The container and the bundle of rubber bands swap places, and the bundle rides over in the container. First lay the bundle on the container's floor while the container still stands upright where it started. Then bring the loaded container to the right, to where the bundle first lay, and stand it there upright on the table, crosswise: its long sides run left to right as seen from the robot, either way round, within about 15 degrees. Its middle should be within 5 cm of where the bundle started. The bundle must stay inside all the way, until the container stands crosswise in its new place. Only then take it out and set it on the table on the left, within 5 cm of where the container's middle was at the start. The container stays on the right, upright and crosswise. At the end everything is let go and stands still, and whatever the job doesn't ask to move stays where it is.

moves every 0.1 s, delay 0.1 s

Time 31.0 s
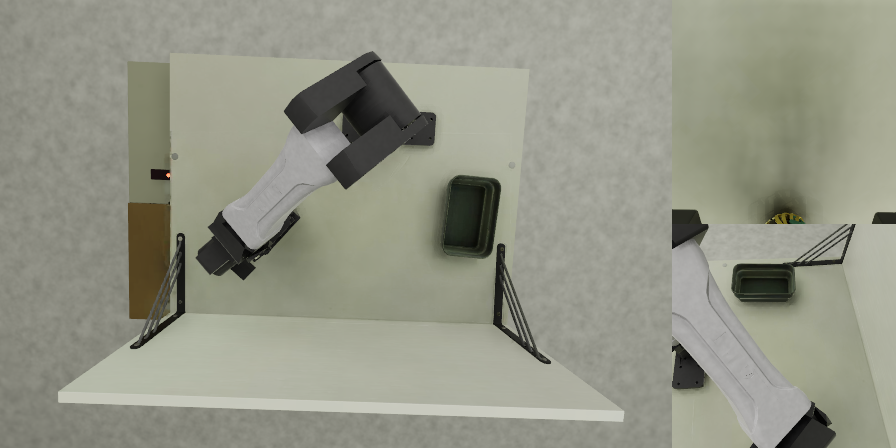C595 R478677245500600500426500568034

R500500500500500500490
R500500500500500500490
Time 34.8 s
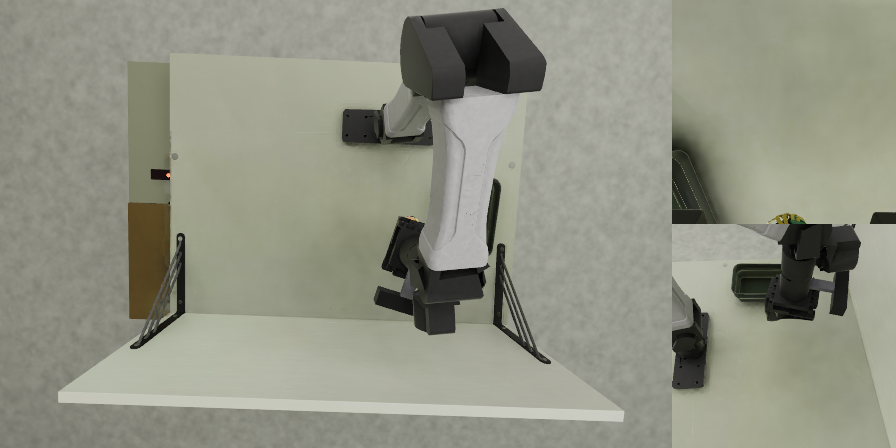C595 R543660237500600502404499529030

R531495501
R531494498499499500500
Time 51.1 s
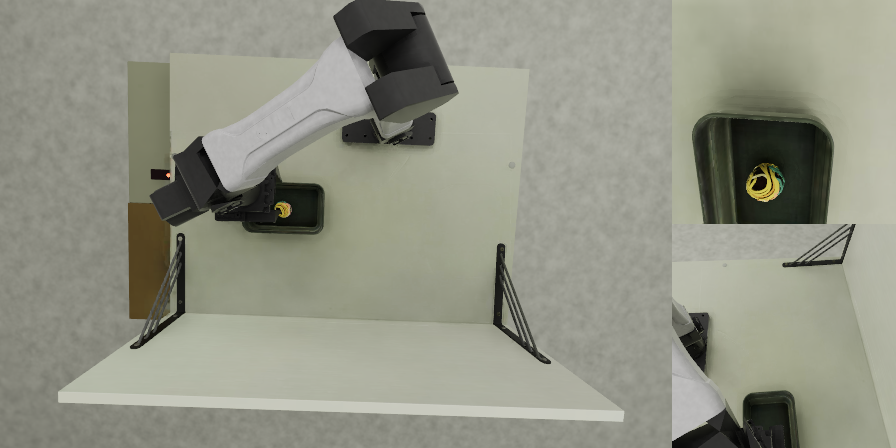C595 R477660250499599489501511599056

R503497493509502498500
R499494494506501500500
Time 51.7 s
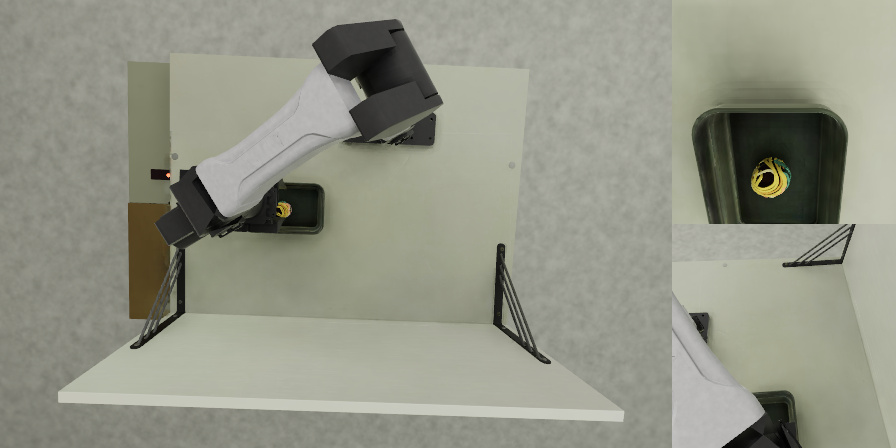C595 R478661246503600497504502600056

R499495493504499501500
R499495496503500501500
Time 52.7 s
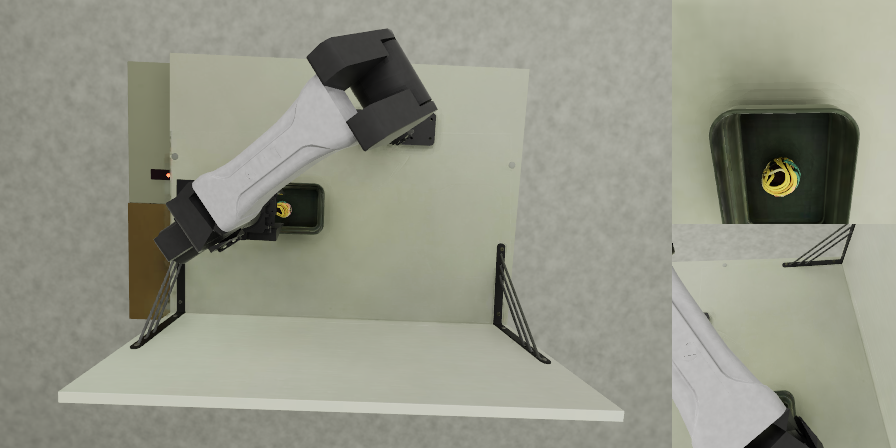C595 R478659244502600501504499600056

hold
hold
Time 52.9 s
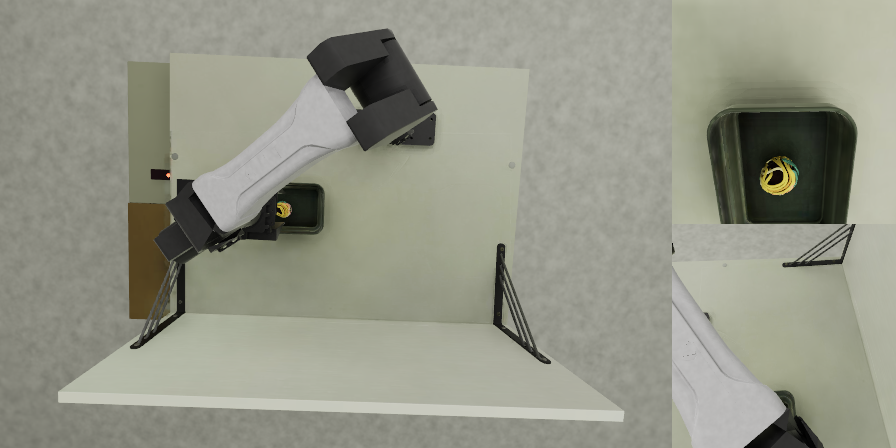C595 R478659244502600501504499600056

hold
R499514497
R498525496
R497532495499499501500
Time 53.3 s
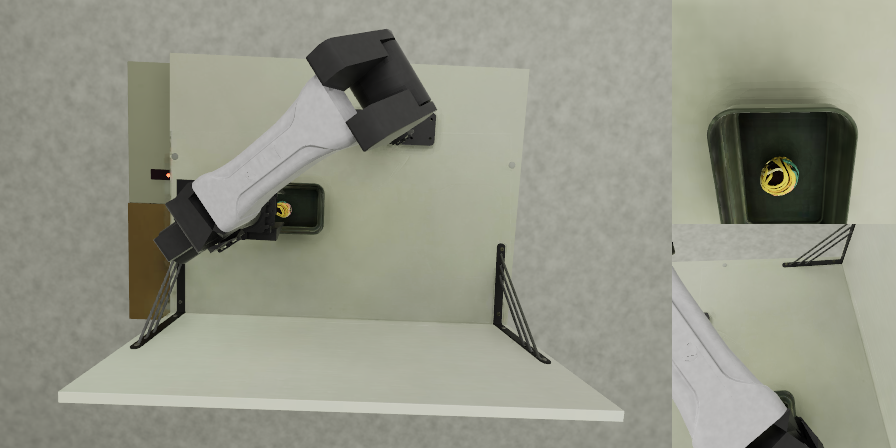C595 R478660244502600501504499600056

R499534497
R499529498
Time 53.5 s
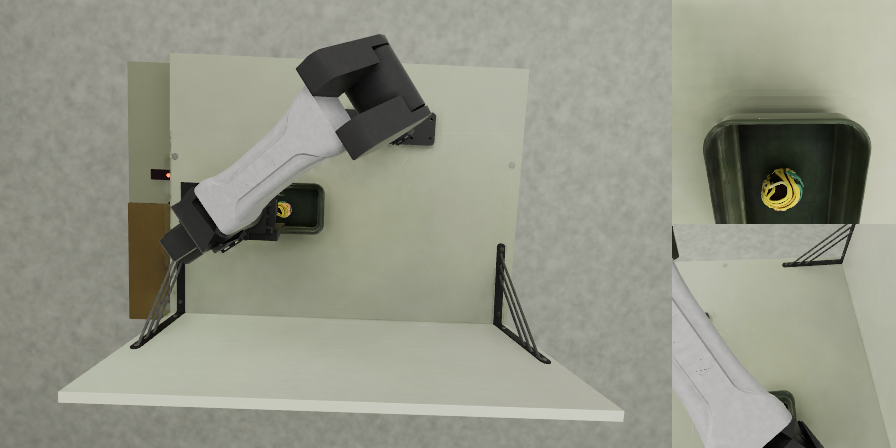C595 R478665244503600502504498600056

R498523498
R498520498
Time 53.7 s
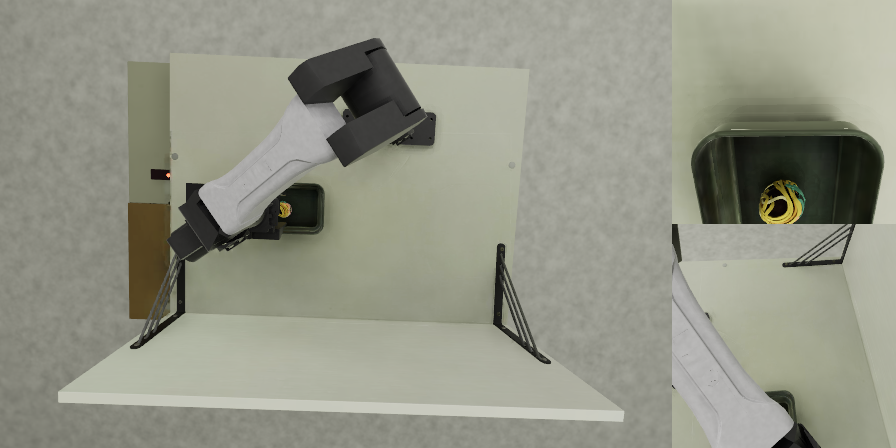C595 R478668244503600502503498600056

R499516498
R500515499
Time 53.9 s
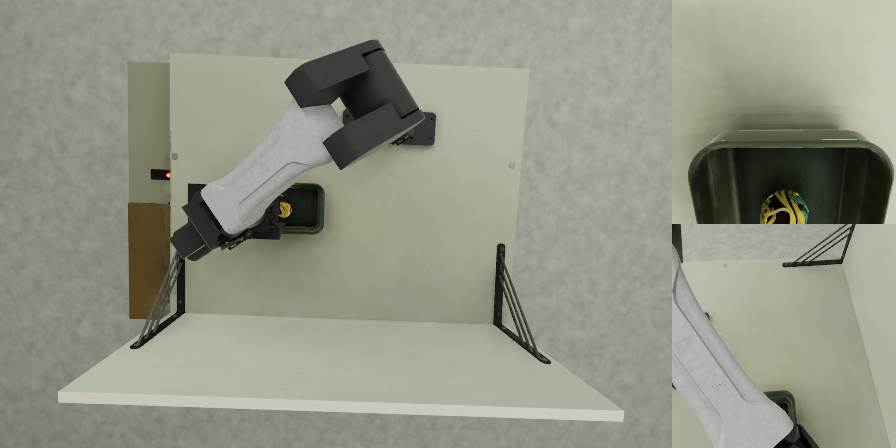C595 R477670243502600501503499600056

R501514500
R502515501
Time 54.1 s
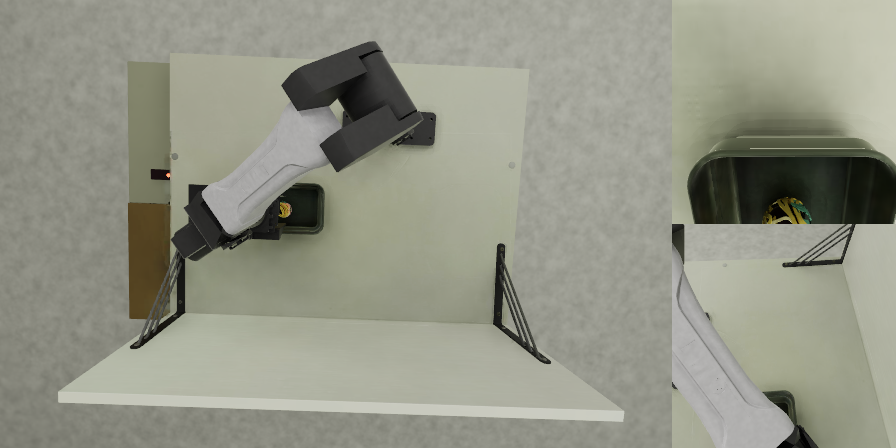C595 R477672243501600501503499600056

R503514502
R503513502
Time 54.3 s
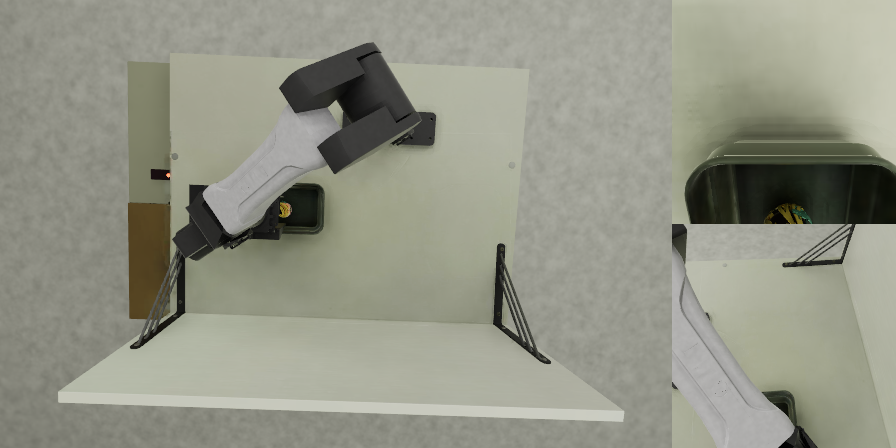C595 R477673243501600500503500600056

R503511501
R503509501500500500495
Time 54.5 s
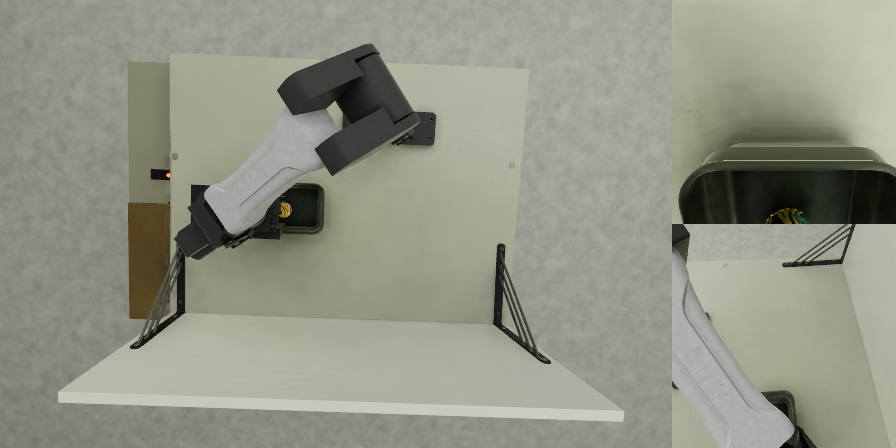C595 R477674243501600500503499600056

R503508502500500499495
R504508502500500499490
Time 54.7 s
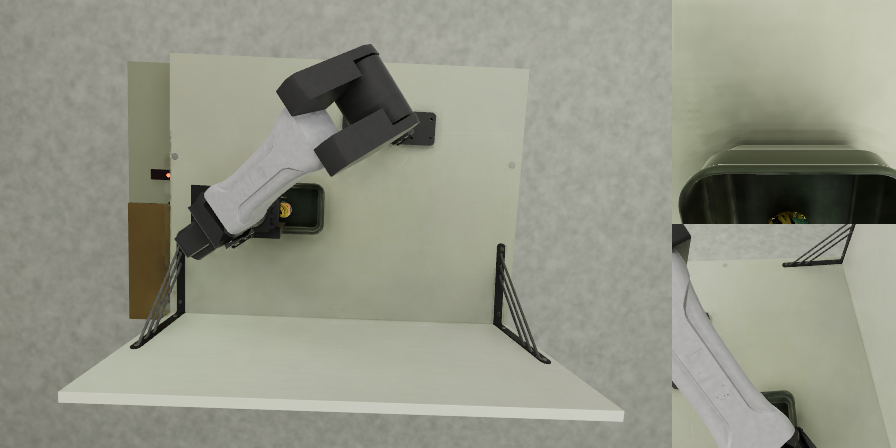C595 R476674243501600500503500600051

R504507502500500499490
R504506502500500499495
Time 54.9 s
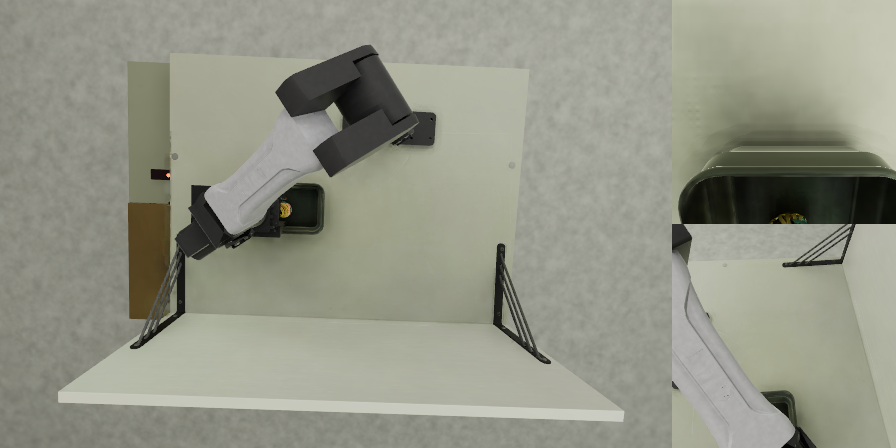C595 R477675243501600500503500600041

R503505502500500499490
R502503501500500500490
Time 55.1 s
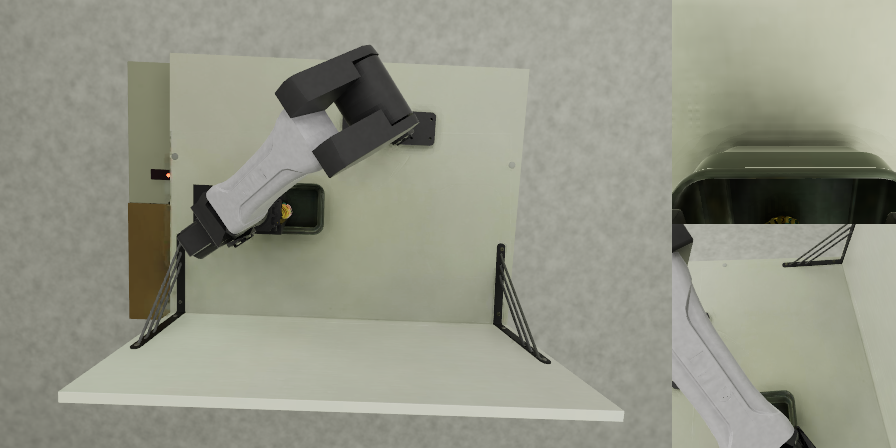C595 R477676243501600501503499600037

R501501500500500500490
R500500500500500500490
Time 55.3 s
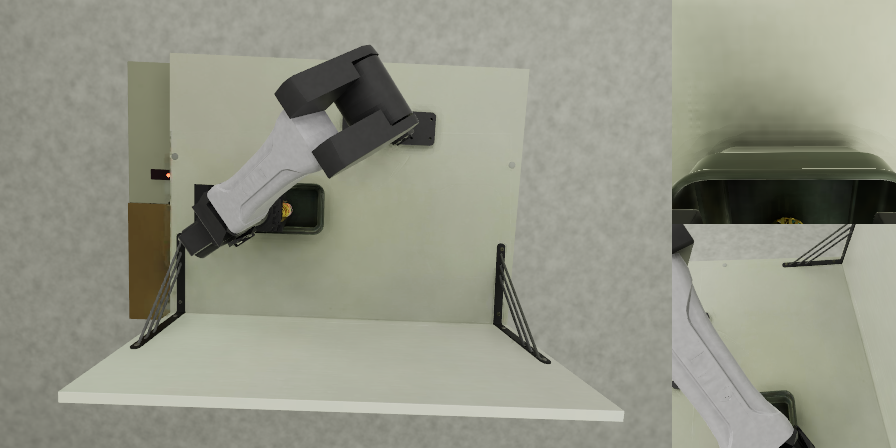C595 R477676243501600501503499600032

R500500500500500500495
R500500500500500500490
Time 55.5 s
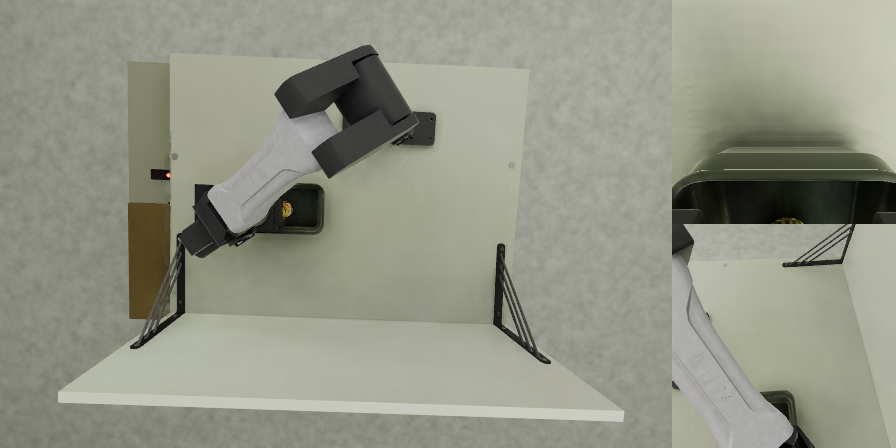C595 R477676243501600501503499600031

R500500500500500500495
R500500500500500500495
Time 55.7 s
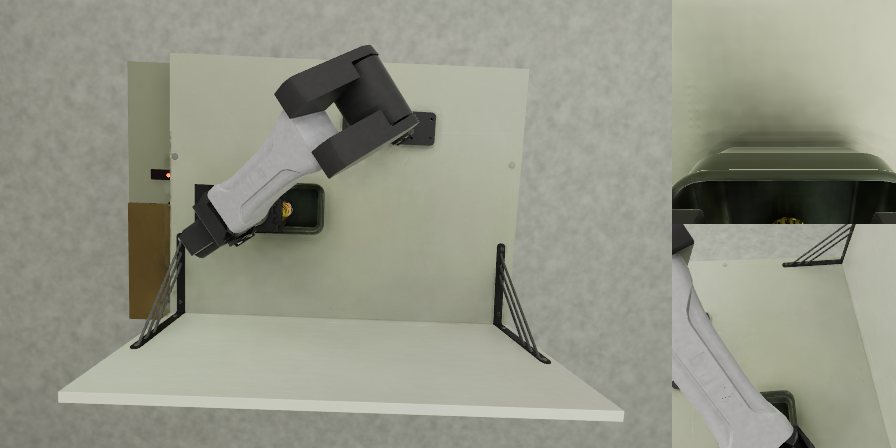C595 R477676243501600501503499600030

R500500500500500500495
R500500500500500500505
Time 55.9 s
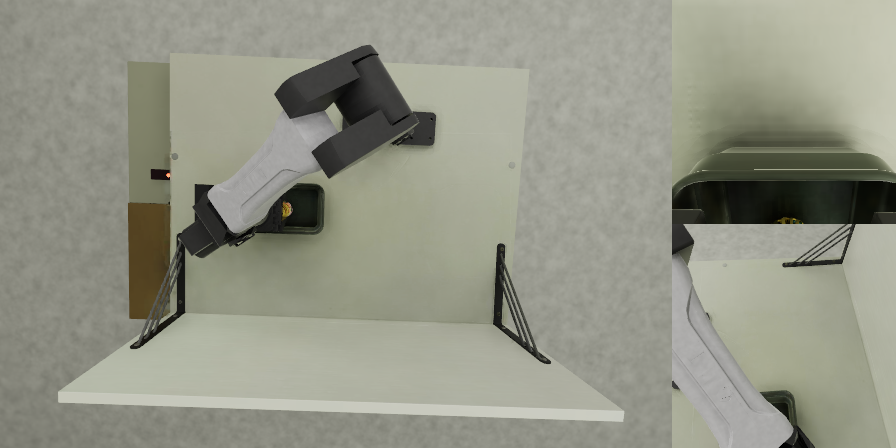C595 R477676243501600501503499600030

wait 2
R500484500
R500467500
R512451499500496500500
R522438496499492501500
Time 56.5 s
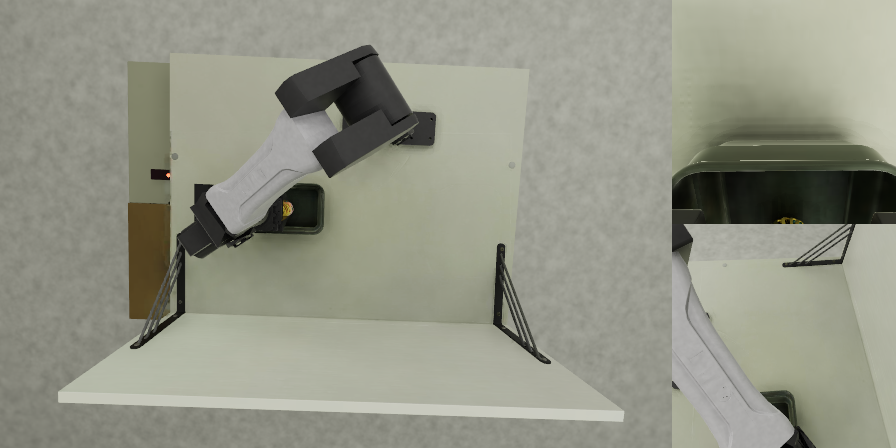C595 R478674243503600502503498600030

R537447495498487502500
R546462497499485501500
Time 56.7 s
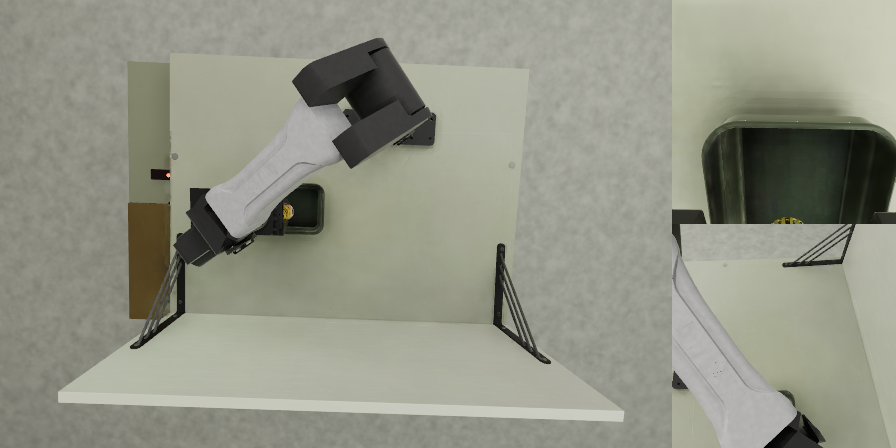C595 R481666242501600501499499600030

R549479500501485499500
R538490504502489498500
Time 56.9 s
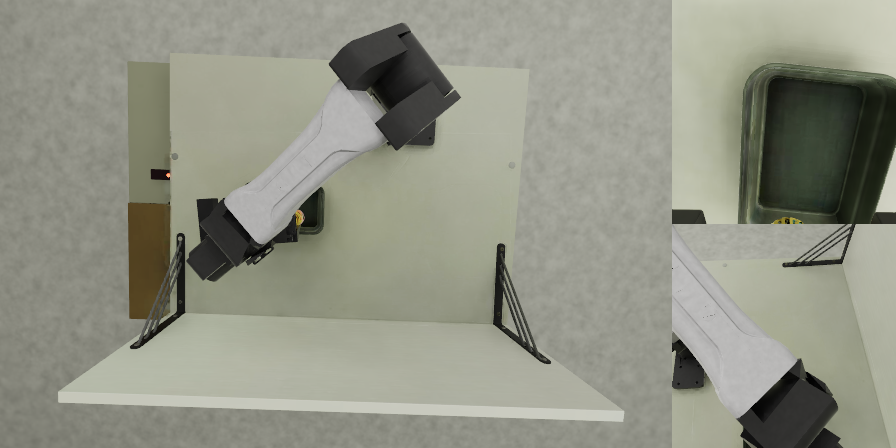C595 R487660240499600499490501600030

R537494503502490498500
R537495501500489500500
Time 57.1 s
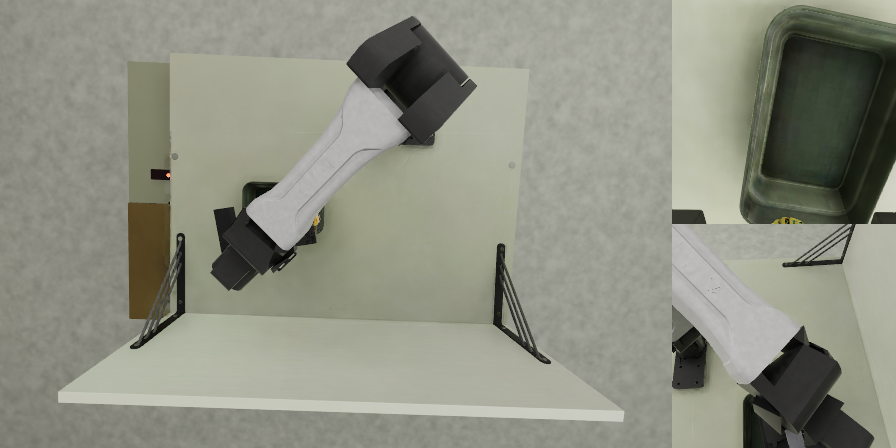C595 R494660239501600501483499599030

R543495499499487500500
R534494499499490501500
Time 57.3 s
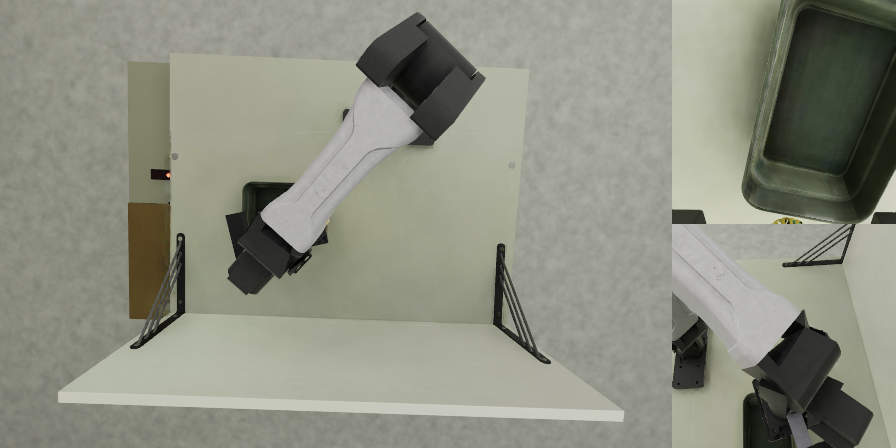C595 R500660239502600502476498597030

R532494498498491501500
R535495499498491501500
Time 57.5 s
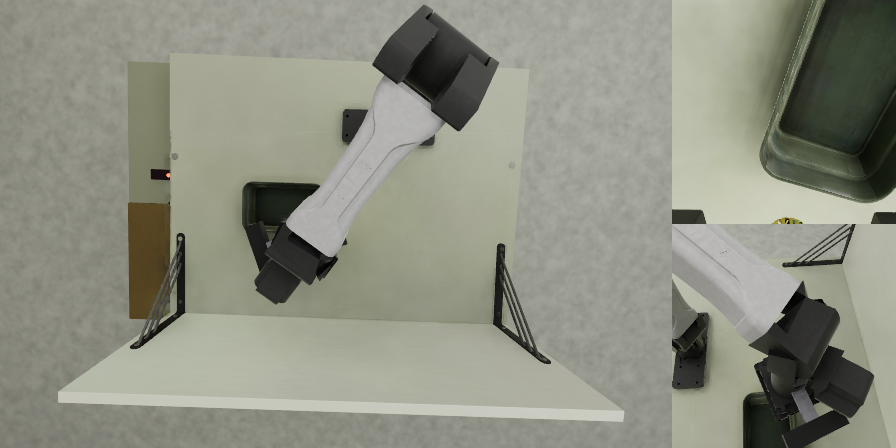C595 R506660238502600502469498595030

R542496499498489501500
R533496498498491501500
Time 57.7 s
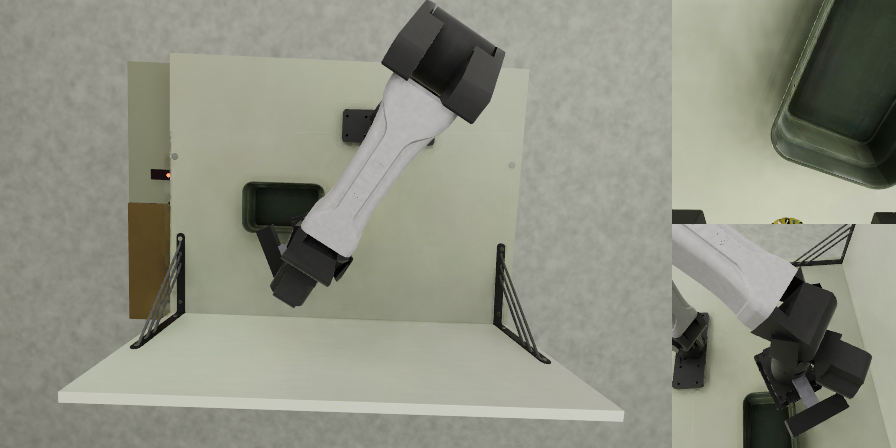C595 R512660238501600503463498593030

R531496499498492501500
R533497499498492501500
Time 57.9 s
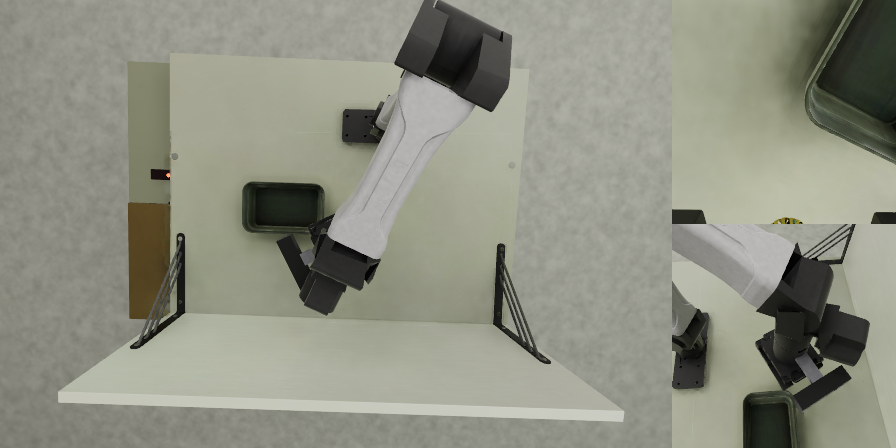C595 R518661238501600503456498590030

R541497500498490501500
R532496499498492501500
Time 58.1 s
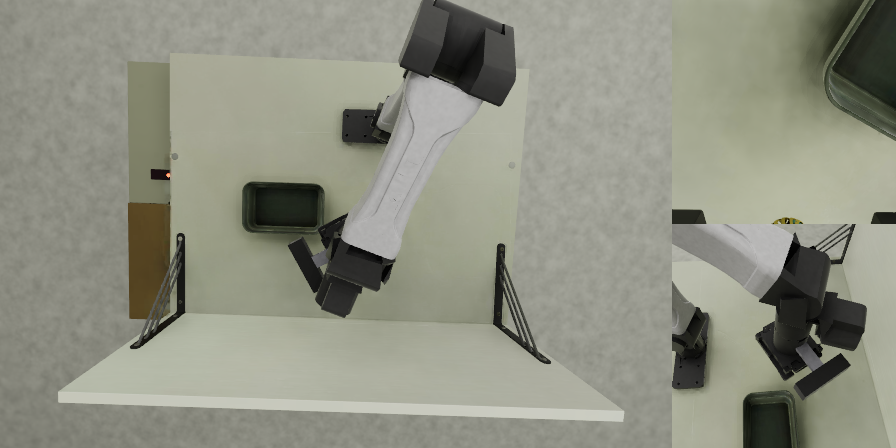C595 R524661238501600503451498587030

R531497500497493500500
R533497500498493500500
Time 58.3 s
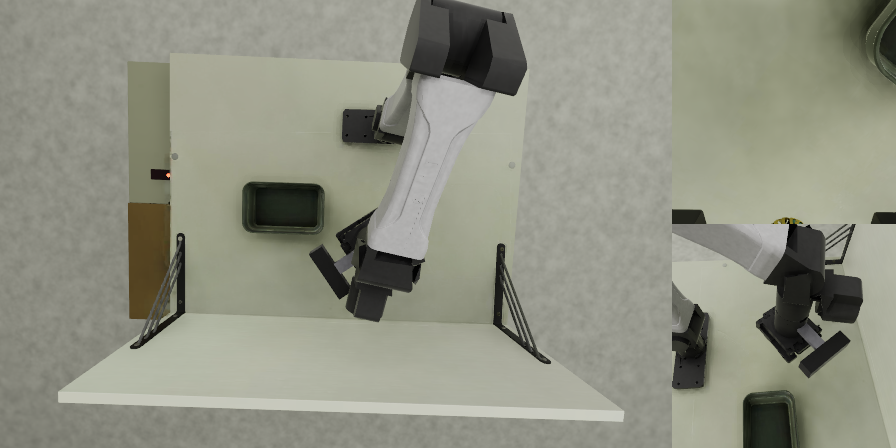C595 R530661237500600503444497583030

R541498501498490500500
R533497500497492500500
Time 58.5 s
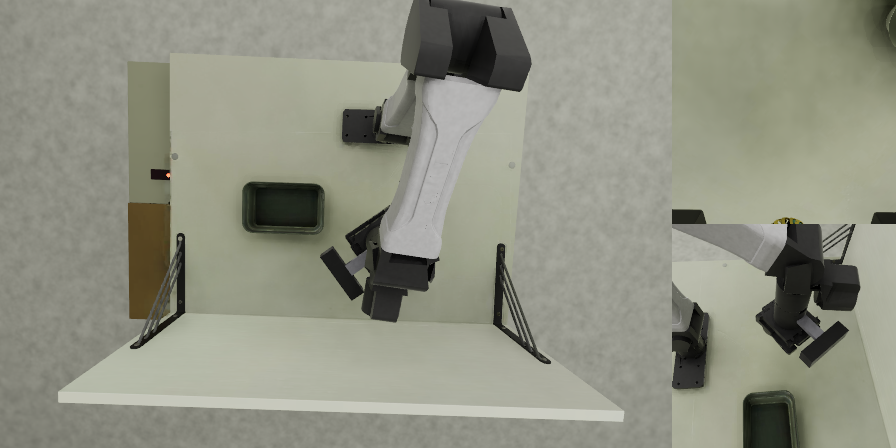C595 R536661237500600504440497580030

R532497501497493500500
R534498501497493500500
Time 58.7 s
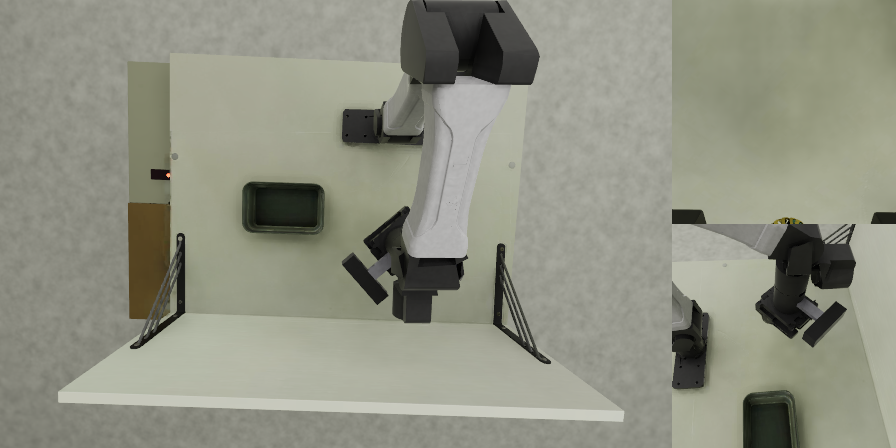C595 R542662238500600504434497575030

R541498501497490500500
R532498500497493499500
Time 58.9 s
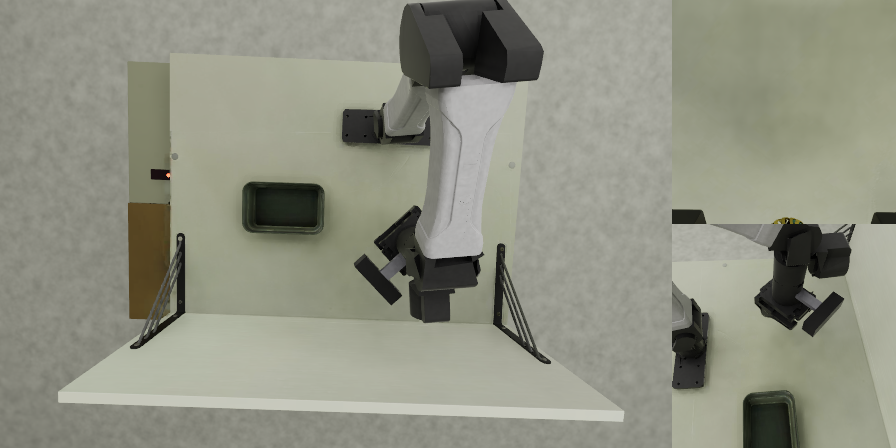C595 R548662238499600503430497571030

R531500499498493499500
R534502498498493499500
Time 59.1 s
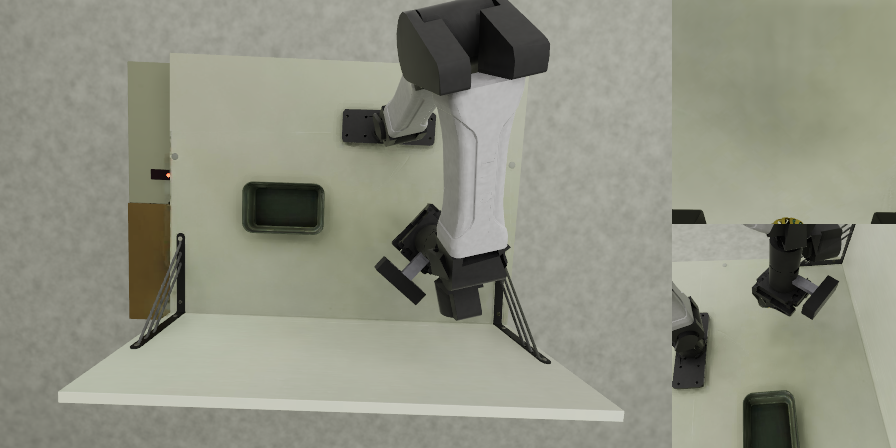C595 R553662239499600503425497566030

R543503498498489499500
R535499495497492499500
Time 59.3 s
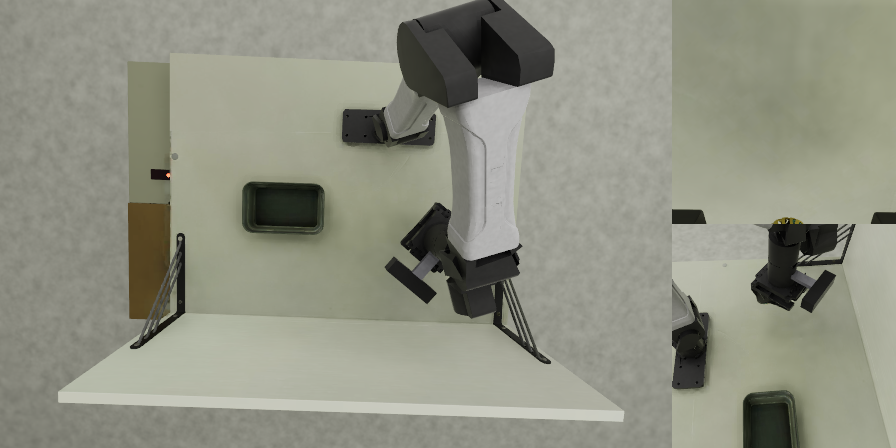C595 R558664241498600504421496562030

R533503491496493498500
R532507491496493498500
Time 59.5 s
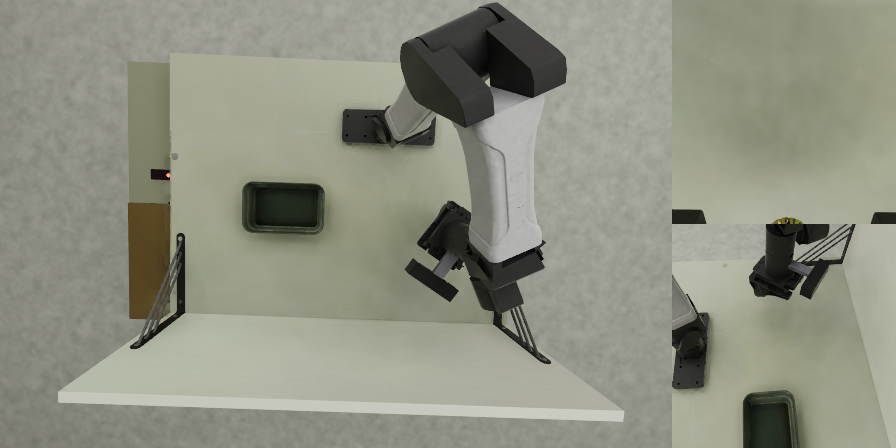C595 R564665241497600504417495556030

R533511492496492498500
R527507492496493497500
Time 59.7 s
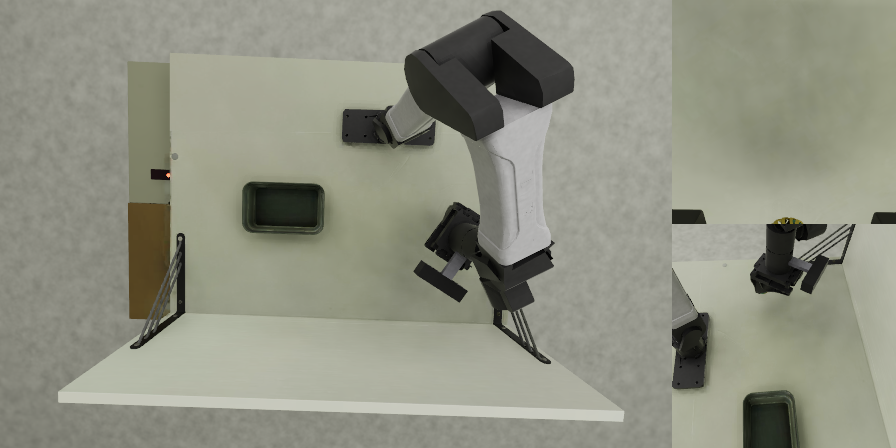C595 R568667242497600505415495552030

R519507489495496497500
R513508489495497497500
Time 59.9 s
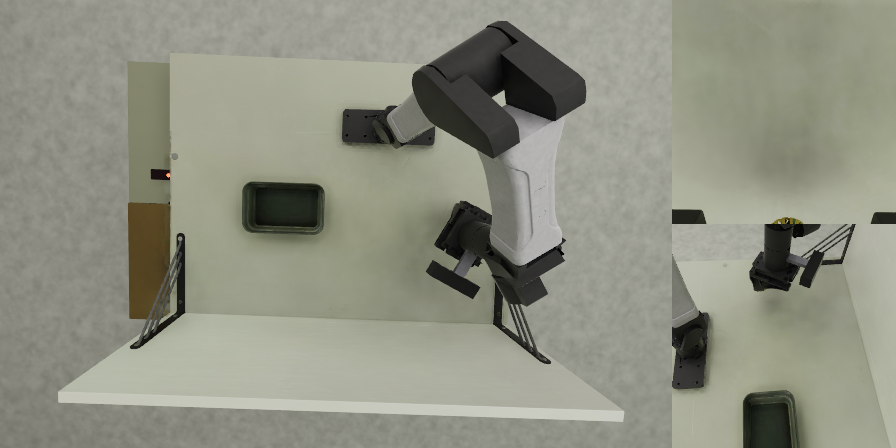C595 R572670242497600504412495548030

R510510490496498497500
R507511493497498498500
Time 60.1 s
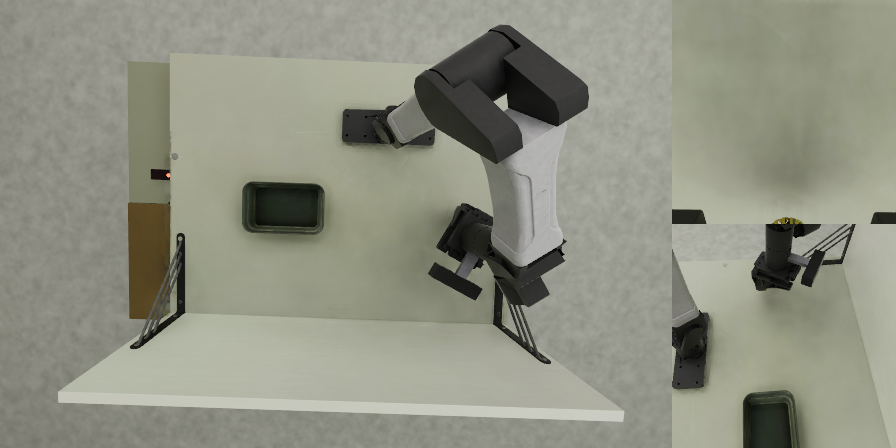C595 R573671240498600503412497547030

R505510496499497499500
R504508498
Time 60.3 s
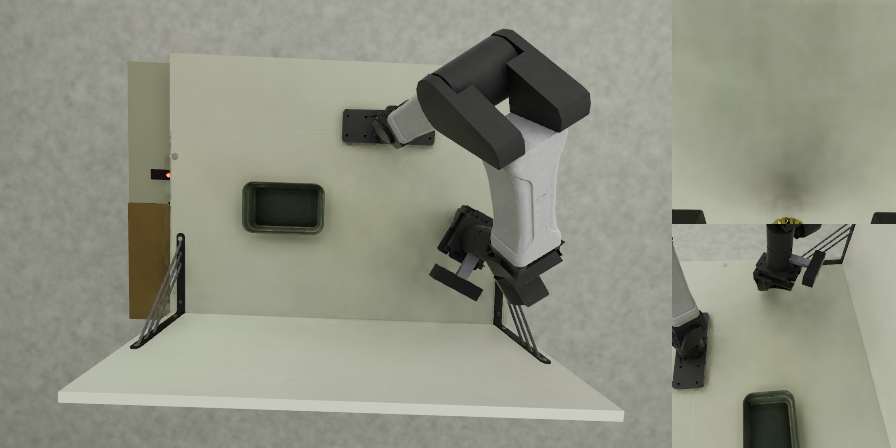C595 R574673240498600502412498547030

R503507498
R502507499
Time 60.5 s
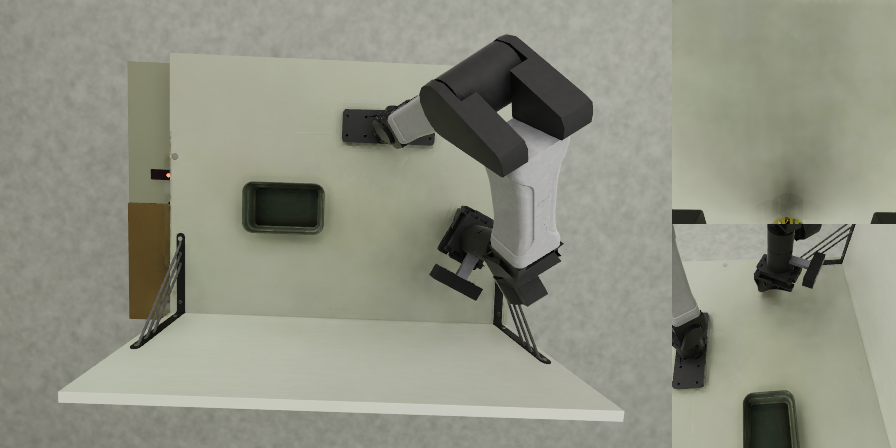C595 R575674239498600502412497547030

R501508500
R501507500
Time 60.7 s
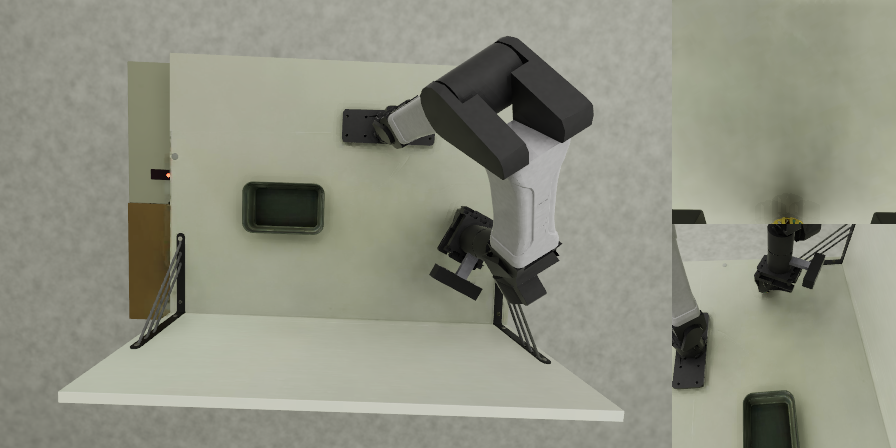C595 R575675239498600502411498546030

R501504499
R502501499
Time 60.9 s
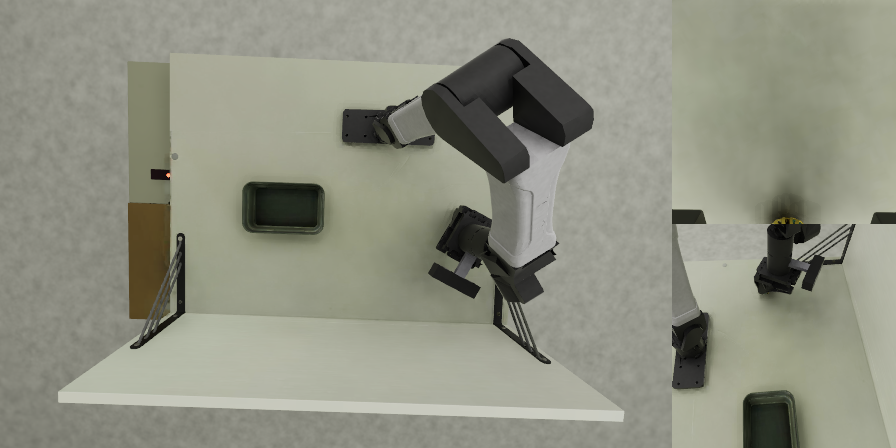C595 R574677239498600502411497546030

R501500499
hold
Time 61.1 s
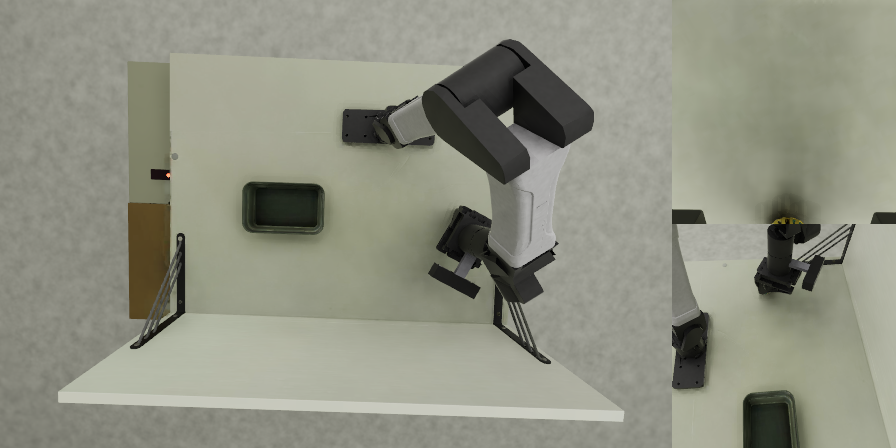C595 R575677239498600502411498546030

hold
R500500500499498499520
